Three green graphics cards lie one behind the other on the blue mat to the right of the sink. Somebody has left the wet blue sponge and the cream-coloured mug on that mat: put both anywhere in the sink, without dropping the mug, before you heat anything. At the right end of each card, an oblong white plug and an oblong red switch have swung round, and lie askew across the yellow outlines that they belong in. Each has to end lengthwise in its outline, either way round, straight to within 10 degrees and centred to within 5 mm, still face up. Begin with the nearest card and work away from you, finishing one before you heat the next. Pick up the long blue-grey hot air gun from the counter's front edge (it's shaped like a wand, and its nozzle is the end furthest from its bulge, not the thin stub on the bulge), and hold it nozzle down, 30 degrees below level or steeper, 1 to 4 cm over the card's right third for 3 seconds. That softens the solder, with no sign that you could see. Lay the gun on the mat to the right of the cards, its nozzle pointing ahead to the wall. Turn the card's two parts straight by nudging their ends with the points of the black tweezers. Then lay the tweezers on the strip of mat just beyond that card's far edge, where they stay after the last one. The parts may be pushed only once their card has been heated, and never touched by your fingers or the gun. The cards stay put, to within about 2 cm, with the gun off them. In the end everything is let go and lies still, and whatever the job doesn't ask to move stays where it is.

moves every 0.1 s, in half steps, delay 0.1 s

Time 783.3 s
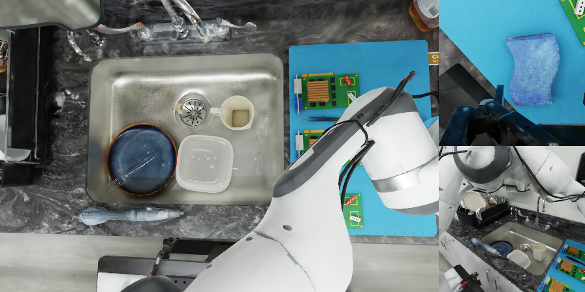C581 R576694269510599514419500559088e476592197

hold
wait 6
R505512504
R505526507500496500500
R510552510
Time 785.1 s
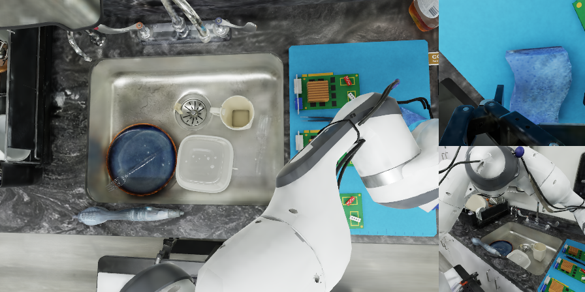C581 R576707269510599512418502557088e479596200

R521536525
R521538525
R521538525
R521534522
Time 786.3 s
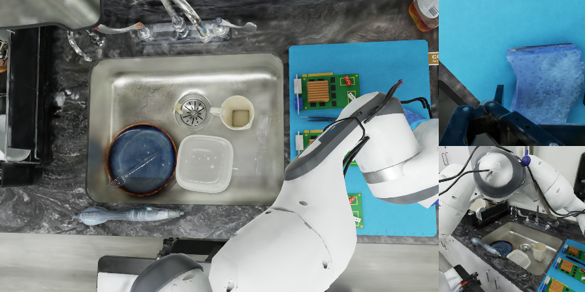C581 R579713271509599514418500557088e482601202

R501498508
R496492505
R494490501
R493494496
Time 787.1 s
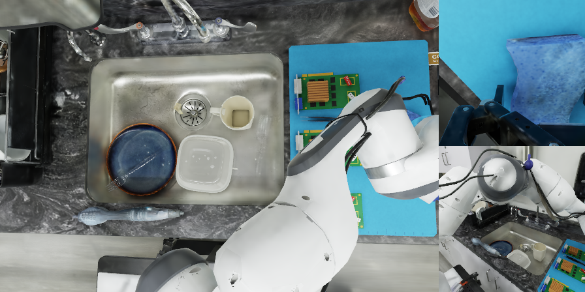C581 R580714273510598514417500556088e483603203

R495494493
R495494493
R497494495500500500460
R497496495500500500460
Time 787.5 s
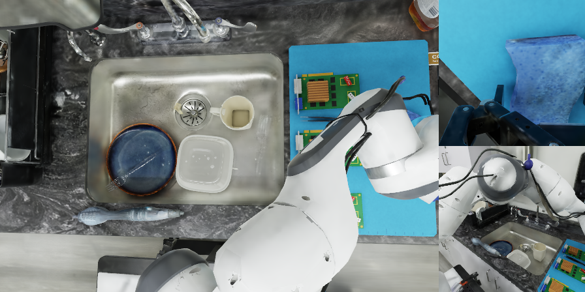C581 R580714273509598514417500556088e483603203

R495498493500500500460
R495500493498500499460
R497502495498500499460
R498504496498500499460
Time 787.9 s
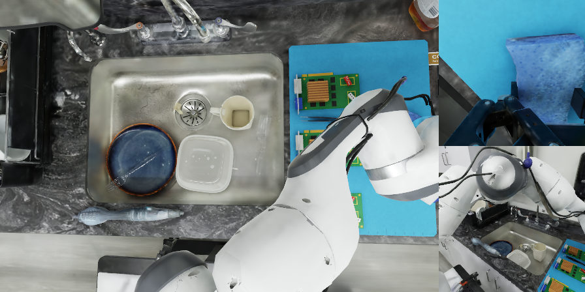C581 R580713272509598515417499556059e483602202

R498504499498500499460
R498504499
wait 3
R500488500
R497474500
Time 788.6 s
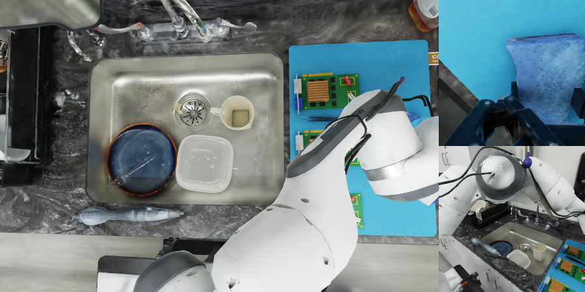C581 R579713272509599514417500556059e482601202

R487440500
R479410501
R448400504500498500490
R420402506500496503490
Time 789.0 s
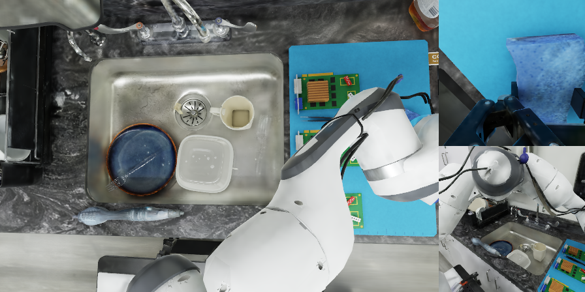C581 R578707273511598514416501555059e480598201

R398432507500496503490
R391458506500496503490
R395480504499496502490
R429488501
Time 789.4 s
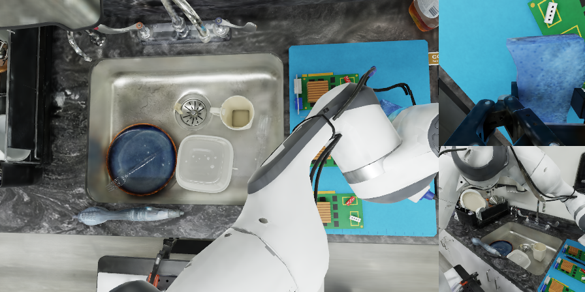C581 R563698275508599515414500551059e472589196

R436490502501498498490
R437486505501496498490
R428484508503496497490
R441480511
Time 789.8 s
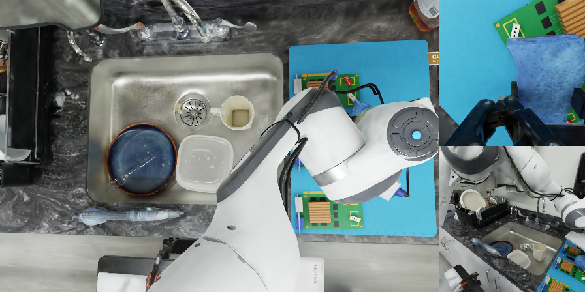C581 R551699275507599514412500547059e467585193

R435478513503498497490
R430478515503498497490
R423478514503496497490
R440478516
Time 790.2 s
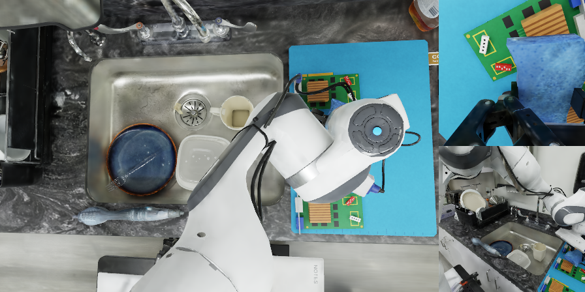C581 R539699276507599514410500544059e463581190

R438478516504498498490
R435478516504498498490
R426478517504496498490
R441478518
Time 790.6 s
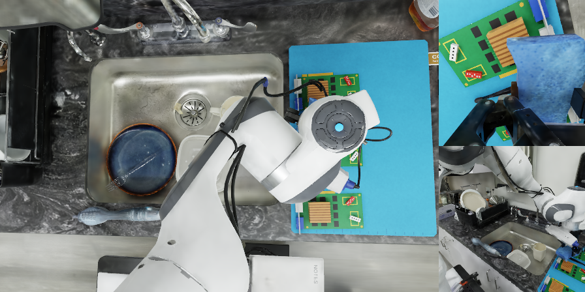C581 R527699277506599513408500540059e459579187

R435476519505498497490
R434476521505498497490
R424476523507496498490
R438476522506498499490
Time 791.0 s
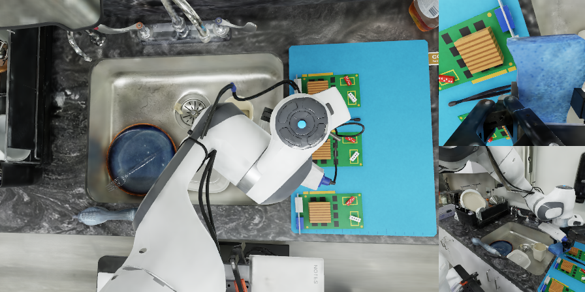C581 R515699279506599513407501536059e456576184

R435476522506498499490
R434476523506498499490
R424476526507496498490
R441476524507498498490
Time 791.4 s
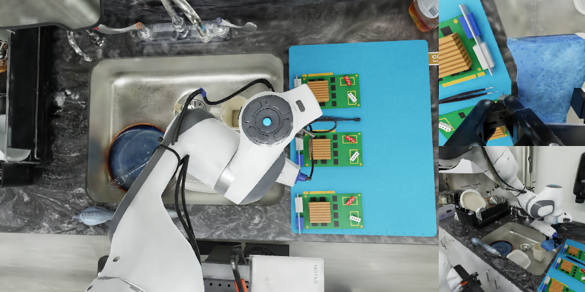C581 R503699280505599514405500532059e453575181

R436476525507498498490
R434476523506498499490
R426474527506498499490
R440474526506500499490
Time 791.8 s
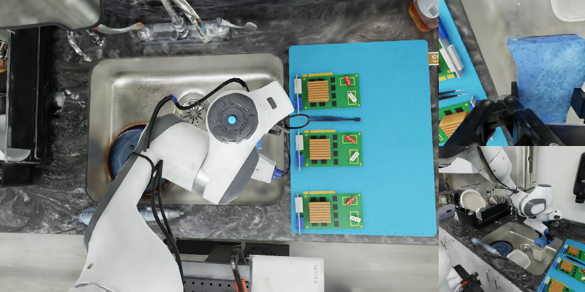C581 R491700281504599514404500528059e451573179

R439474527507500498490
R436476527507498498490
R425476529507498498490
R439476527506498499490
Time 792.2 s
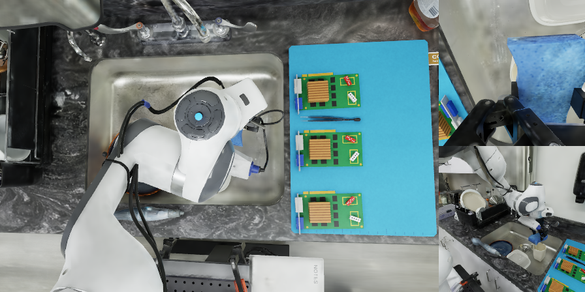C581 R480699283504599514403500524059e449573178

R436482530
R436488533506500499490
R428494537507500498490
R448492535507502498490
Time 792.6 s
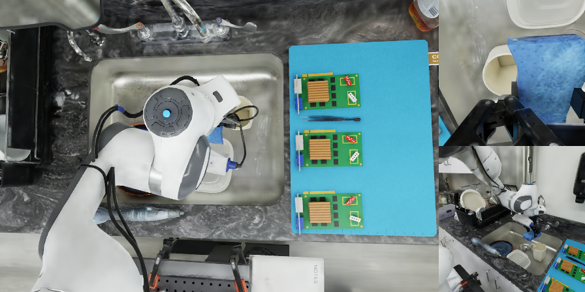C581 R468700284503599514402500521059e447572177

R447504539505504497490
R449516543505504497490
R442528551505506497490
R458528551504506495490
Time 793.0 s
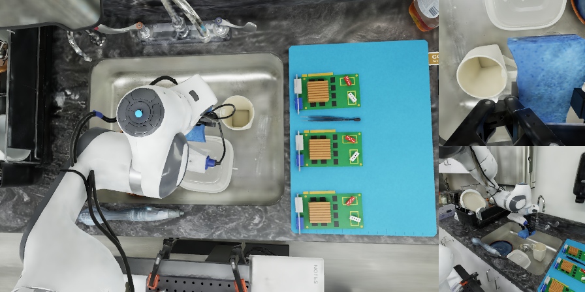C581 R457701285502599515402499519059e444573178

R456538557504506495490
R452544564504506495490
R443548572505508497490
R456538570504508498490
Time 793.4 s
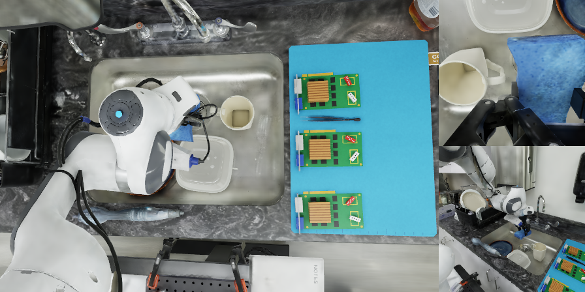C581 R448706286503599515402500518059e441575181

R460552571504508498490
R466564570504508501490
R467574569504508501490
R475588565504508501490
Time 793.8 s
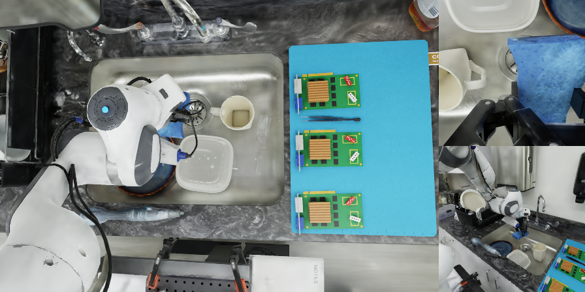C581 R441713289504599515402501517059e436579186

R483598564504510501490
R493606562504510501490
R500580557504510501490
R503580557506508502490
